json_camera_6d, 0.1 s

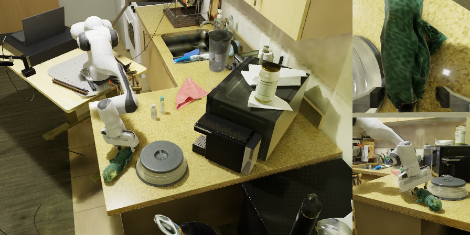R -263 163 1685, 28 81 51, -85 -3 53, 77. Camera 1240, 0 -77 -64
{"arm": {"position": [-0.263, 0.163, 1.685], "rotation": [-0.448, 0.581, -0.679, -0.848, -0.034, 0.529], "gripper": 0.077}}

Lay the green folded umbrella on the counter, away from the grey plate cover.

{"arm": {"position": [-0.256, 0.177, 1.686], "rotation": [-0.462, 0.568, -0.681, -0.834, -0.016, 0.552], "gripper": 0.078}}
